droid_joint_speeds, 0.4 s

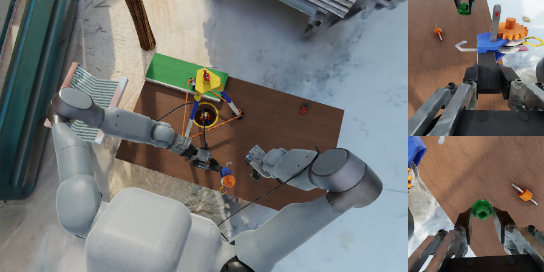R joints -121 -63 36 115 95 -14 -6, 323 -250 266, -2 8 -100, 89 -45 -5, 29. L joints -14 -53 98 -101 -60 -7 17, 293 -89 270, -11 -83 -54, -99 6 11, 24. Camera 115 -83 1541, 23 7 -97, 30 -95 0

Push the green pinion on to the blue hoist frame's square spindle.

[0.31, 0.23, -0.22, 0.12, -0.35, 0.24, -0.26, 1.00, 0.07, -0.31, -0.10, 0.11, 0.02, 0.26, -0.27, 1.00]
